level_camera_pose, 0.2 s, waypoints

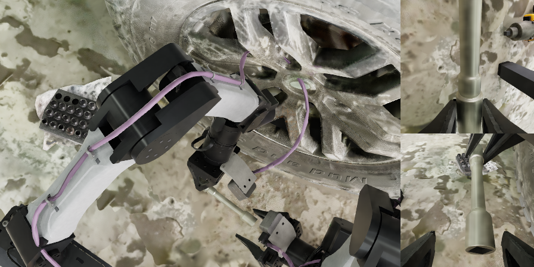R 101 916 151, -76 33 55, 58 -1 81, 56. L 6 894 237, -26 89 -38, -50 -46 -73, 21. Camera 1138, 0 93 36, 100 0 0
R525729288424533555558499581056 L502724309474589462450454427021

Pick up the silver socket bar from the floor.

R525729288424533555558499581055 L500725308472587460452452427000
